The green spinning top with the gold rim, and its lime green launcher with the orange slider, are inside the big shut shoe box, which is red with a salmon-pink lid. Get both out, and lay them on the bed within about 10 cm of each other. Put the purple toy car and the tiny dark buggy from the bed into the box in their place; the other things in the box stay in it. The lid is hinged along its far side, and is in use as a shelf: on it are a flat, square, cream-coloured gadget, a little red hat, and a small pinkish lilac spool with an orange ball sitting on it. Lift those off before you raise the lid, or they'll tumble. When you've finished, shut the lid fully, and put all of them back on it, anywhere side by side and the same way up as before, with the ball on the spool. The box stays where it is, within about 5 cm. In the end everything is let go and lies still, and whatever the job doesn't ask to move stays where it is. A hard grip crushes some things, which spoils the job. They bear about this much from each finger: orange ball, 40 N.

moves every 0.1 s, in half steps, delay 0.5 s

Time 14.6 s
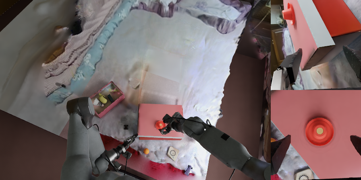C564 R543769319469591527566500575093e620659238 L501790303566543562470590470065e429695320

R494554500 L530514527e498500499
R496542501e480490531 L522508521e487502498
R497534503e476480532 L513506517
R503528503 L512506513
R503524503 L511506509
R498520501 L510502507
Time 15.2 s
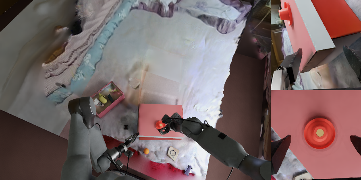C564 R541777320469591527566500575093e618660242 L505793307565543562469590471065e430695320

R499512498e484482517 L505502505e487502498
R500510500e481478520 L503500503e482502497
R505512503
R502516501
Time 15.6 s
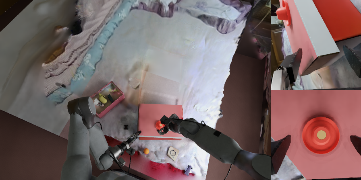C564 R541782321469591527566500575093e616659246 L507794309565543563469591471065e429695320

R498514501
R498512501e489494513
R500506500500500500460e491490511
R504502501501500498460
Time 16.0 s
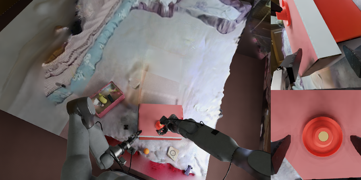C564 R541784321469591527566500575093e613658249 L507794310565542563469591471065e428696320

R502500501502500499468
R496504493498500501485
R496504493498500501485
R496504495498500501485
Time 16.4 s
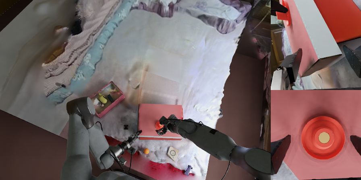C564 R540786321469591527566500575082e612658250 L508794310565542563469591471065e428696320

R496504495
R498504494
R498504494
R498502494
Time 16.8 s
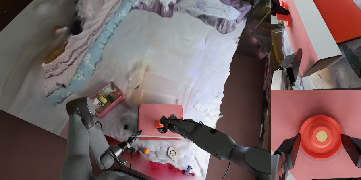C564 R541786322470591528566499575065e612656249 L508794310565543563469591471065e428696320

R498502494
R499502496
R499502496
R498502494
R498502494
R499502496
R499502496
R498502494
R498502494
R501478489
R502456485
R509452473
R512462453
R511472435
R509482435
R509490435e518480453
R508496431e516482454
R507494460
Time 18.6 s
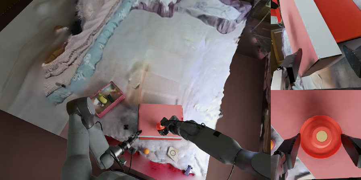C564 R542779312470592526566501575065e616652242 L508794310565543563469591471065e428696320

R505512465
R506528463
R503542445
R501524468
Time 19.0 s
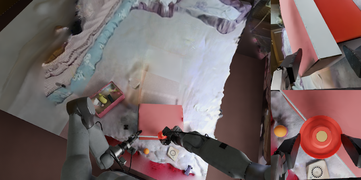C564 R543778299470592526566500575065e620650235 L508794310565543563469591471065e428696320

R501534483 L499490498498500499500
R502552493 L499480498495498497500
R503570482 L500474500
R505544495 L500484500
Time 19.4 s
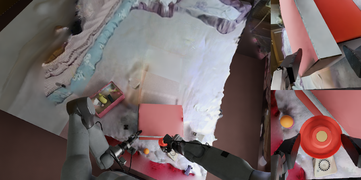C564 R543783290470592527566500575065e622652231 L508794310565543563469591471065e428695320

R505546503 L501482502495498497500e480484497
R504558513 L499474502493496496500e474478497
R502572508e498564521 L499466504492494494500
R503546510e502546508 L502476501495496495500
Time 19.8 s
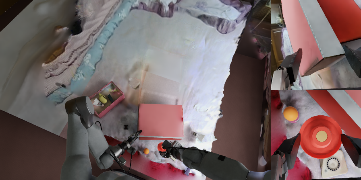C564 R542793285469591526566500575065e622658233 L508791309565543562470590469065e426693320

R504546513 L502468506493494496500
R504558520 L503456510486492496500
R504564515 L507450510488492493500
R506548515 L510440520486488494500
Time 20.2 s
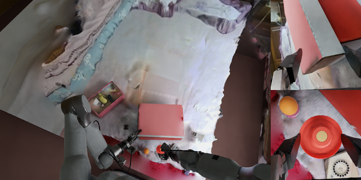C564 R542805284469591526565501576065e621667239 L507787309565545562473589464065e423689319

R507534517e497534503 L510434526481484493500
R505524517e499526498 L515432525485488492500e497418497
R506510515 L515438529486488494500e505408495
R509500516 L514436535484488496500
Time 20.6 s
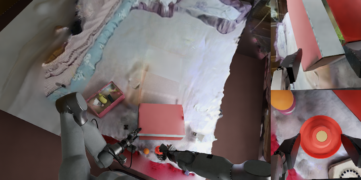C564 R541816283469592526566501575065e620676242 L507780310563548561477587456065e419681319

R508498514 L514438535486490496500
R508498514 L516436543489488497500e490410474
R506498513 L514438550485486500500e498404470
R506498513 L519440546489490499500
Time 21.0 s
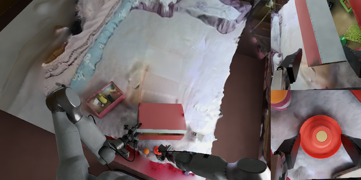C564 R540822284469592526566501575065e619682244 L508770315557555561485580442065e415666317

R505498511 L513442554489490499500
R504498507 L507448560486488502500e490426459
R502498506 L507448562492488502500e505430465
L508452564493490504500
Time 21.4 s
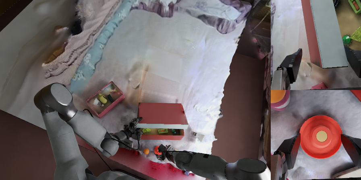C564 R541822284469592526566501575065e619682244 L510760322551564558491571430065e412650312

L505458567487488506500
L505456567491488505500
L505458569491490505500e532444474
L504464572486490508500e547438476
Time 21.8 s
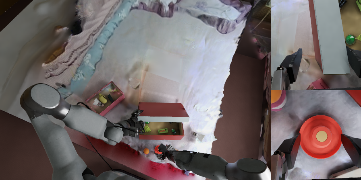C564 R541822286470591527566500575065e619682244 L511752331545571554495563422065e410636305

L500464575492492509500
L501472568494492508500
L501482556491494507500e550468492
L505482553493496506500e554466491
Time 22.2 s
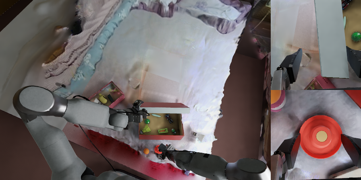C564 R541822286470591527566500575065e619682244 L511746341538579548498552415065e412627301

L497486549496496507500
L498490536497496505500
L497494528497496503500e536482494
L498498521e541478490
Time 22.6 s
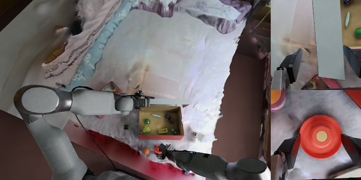C564 R541822286470591527566500575065e619682244 L512742352531585542499544410065e420620298

L496494524499498504500
L496496522497498505500
L500496521497498503500
L500498521
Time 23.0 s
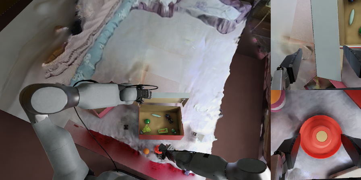C564 R541822286470591527566500575065e619682244 L512740358527588539499540408065e427616297

L498498515e529488494
L498500507e526486490
L495498505
L497498503
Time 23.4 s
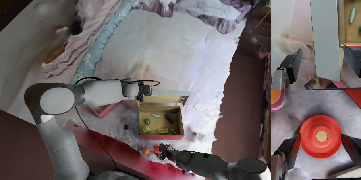C564 R541822286470591527566500575065e619682244 L512740362525590537499538408065e433613297

L499496502
L501498502
L501498502
hold
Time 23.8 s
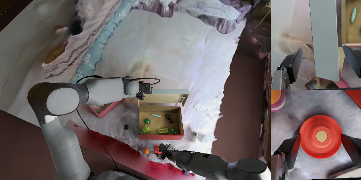C564 R541822286470591527566500575065e619682244 L512740363524590537499538407065e436612296

hold
R502500499500500500527
R502500499500500500527
R502500499500500500521
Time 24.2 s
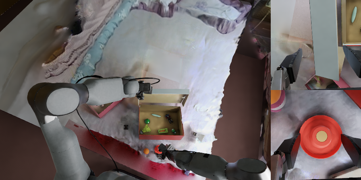C564 R541822286470591527566500575065e619682244 L512740364524590537499538408065e436612296

R499500498500500500506
R505468495
R510438491
R507408490500490500466
R502392487500482500466
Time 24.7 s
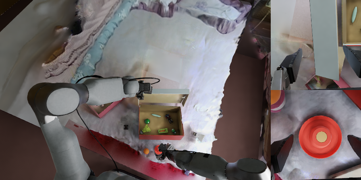C564 R541822286470591527566500575090e619681243 L512740364524590537499538408065e436612296

R489386505502480501476e518432447
R477390515501480502493e511444459
R452402536502480501500
R438416551504478499500
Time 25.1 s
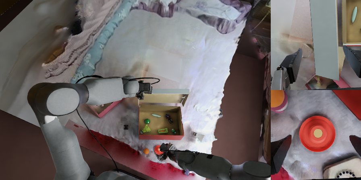C564 R543811284469592526564500577081e622673238 L512739364524590537499538408065e436612296

R435446548502480499500
R443468549502484499500
R449480546500486500500
R466488528500492500500
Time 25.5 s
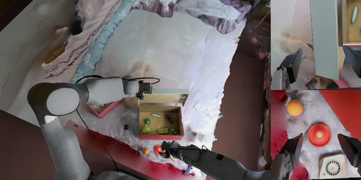C564 R539790287466591521553500585058e622661234 L512739364524590537499538408065e436612296

R467494530500492500500
R454496536500488500500e454488557
R443494547502488499500e443486564
R468496532499492498500
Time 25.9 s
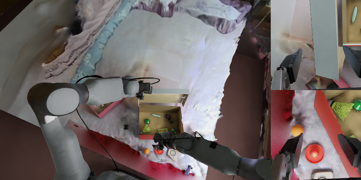C564 R526781296463591517541500591058e616656244 L512739364524590537499538408065e436612296

R468498532500492500500
R455500540500490500500
R440500546500486500500
R463500531500492500500
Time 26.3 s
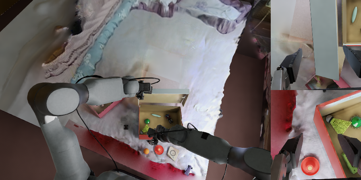C564 R517780303462591514534500594058e608654254 L512739364524590537499538408065e436612296

R465508531502492499500
R454516534500488500500
R441518542501486502500
R468512532502494499500
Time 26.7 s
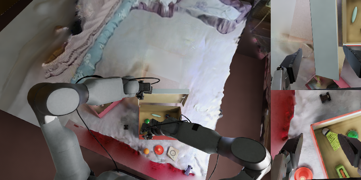C564 R508779310461591510526500596058e599654263 L512739364524590537499538408065e436612296

R470524525500494500500e479540522
R460538526500488500500e470560527
R448546529500486500500
R468528519500494500500
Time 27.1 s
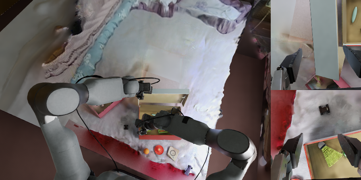C564 R499782317460591507518500598058e591658270 L512739364524590537499538408065e436612296

R478536517500494500500e483552513
R477552515500490500500e480568512
R469554509499490502500
R476542509498492501500
